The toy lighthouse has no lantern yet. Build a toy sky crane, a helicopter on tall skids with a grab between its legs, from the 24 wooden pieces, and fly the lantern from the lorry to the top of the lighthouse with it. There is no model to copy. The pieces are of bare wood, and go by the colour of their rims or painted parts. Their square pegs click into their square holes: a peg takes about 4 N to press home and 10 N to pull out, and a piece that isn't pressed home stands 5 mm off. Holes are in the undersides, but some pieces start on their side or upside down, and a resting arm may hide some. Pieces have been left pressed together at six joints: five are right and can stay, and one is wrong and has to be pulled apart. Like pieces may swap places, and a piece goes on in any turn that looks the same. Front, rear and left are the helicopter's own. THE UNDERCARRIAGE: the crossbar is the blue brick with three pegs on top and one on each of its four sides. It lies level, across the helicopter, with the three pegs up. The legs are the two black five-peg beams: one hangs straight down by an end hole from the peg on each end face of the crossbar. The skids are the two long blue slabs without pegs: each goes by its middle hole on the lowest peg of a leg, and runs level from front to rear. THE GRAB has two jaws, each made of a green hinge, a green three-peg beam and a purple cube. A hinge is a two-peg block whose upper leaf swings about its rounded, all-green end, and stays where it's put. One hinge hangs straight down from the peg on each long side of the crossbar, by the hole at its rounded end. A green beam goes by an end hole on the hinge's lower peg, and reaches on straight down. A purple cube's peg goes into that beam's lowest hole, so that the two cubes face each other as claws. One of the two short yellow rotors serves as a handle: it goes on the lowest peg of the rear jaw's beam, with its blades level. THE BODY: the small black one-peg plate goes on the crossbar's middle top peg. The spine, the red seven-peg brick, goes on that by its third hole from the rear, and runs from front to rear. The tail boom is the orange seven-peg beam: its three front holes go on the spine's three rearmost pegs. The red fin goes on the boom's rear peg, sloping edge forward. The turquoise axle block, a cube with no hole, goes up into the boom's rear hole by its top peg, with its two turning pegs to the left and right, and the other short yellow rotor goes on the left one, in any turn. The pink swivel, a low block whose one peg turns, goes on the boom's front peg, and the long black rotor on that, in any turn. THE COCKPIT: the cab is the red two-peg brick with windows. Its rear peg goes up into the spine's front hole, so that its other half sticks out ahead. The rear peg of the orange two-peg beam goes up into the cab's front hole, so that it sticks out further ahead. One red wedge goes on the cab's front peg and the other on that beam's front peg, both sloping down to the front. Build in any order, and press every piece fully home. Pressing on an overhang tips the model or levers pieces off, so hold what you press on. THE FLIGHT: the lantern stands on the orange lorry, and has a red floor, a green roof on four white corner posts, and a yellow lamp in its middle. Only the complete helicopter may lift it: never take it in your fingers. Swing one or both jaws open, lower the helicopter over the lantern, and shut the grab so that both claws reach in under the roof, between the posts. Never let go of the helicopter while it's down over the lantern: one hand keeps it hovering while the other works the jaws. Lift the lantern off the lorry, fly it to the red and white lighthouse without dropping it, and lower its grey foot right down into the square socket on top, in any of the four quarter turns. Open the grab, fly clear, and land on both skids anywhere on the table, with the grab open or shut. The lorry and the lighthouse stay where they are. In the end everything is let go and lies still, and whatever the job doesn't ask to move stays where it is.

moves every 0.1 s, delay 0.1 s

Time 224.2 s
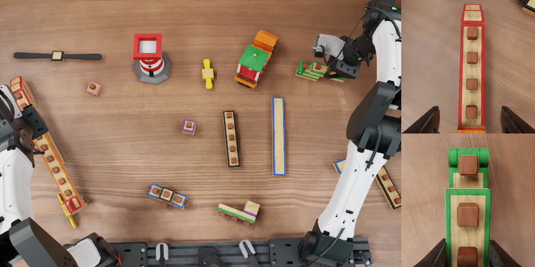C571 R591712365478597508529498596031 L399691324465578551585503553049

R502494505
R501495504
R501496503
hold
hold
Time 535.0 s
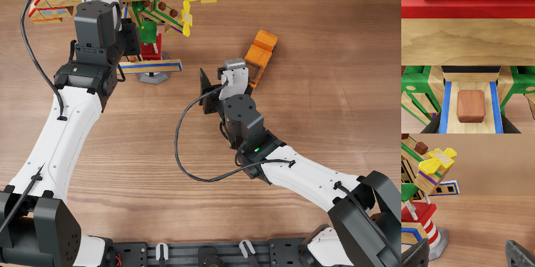C571 R508672347473522594596513525061 L462656368503553585600492501031

L504446502506499502490
L504448502506499502490
L504450503506500502490
L504451503505500502490
L504457503505500502490
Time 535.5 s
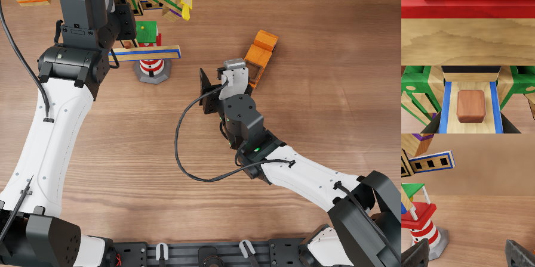C571 R508672347473522594596513525061 L462640367503552586600492501031

L504463505504500502490
L504478507503500502490
L505491508
L505500509
L505502509
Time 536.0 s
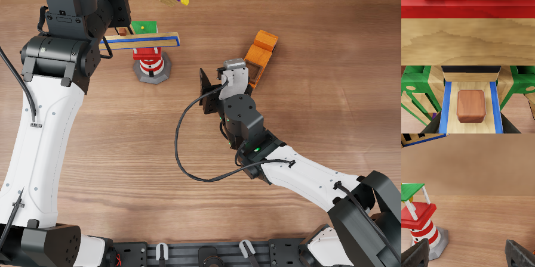C571 R508672347473522594596513525061 L462629365503548588600492501031

L505502509
L505502509
L504502509
L502502507
L500501504
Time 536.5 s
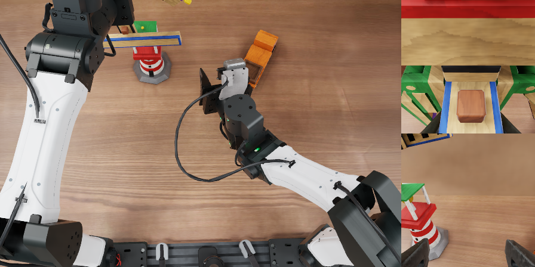C571 R508672347473522594596513525061 L464629367503548588600493500031

L499498502
L499497500
L500497500
hold
hold
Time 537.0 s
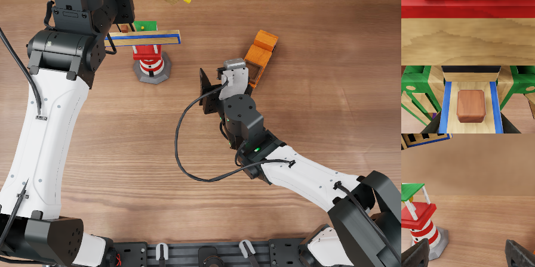C571 R508672347473522594596513525061 L463629368502548588600494501031

hold
L492497494500503501490
L484495489500507502490
L475495479500512502490
L466494470500516503490
L464494460500519503490
L468496456500523503490
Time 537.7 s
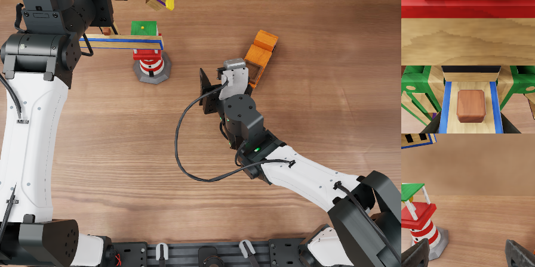C571 R508672347473522594596513525061 L453629365507549587600497494031

L475502456500526502490
L480508457499529502490
L484516459499530501490
L486519462500530500490
L492524467502528499490
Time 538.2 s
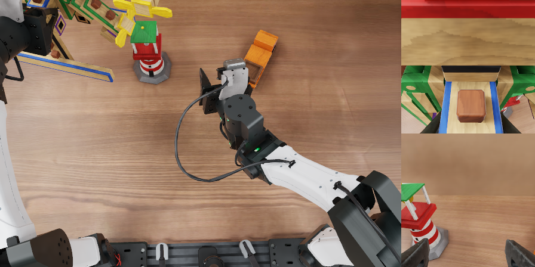C571 R508672347473522594596513525061 L433629350520552583597503475031

L498532471502526497490
L506544479501522495490
L512553483500519493490
L516556486500515492490
L517554486500512491490
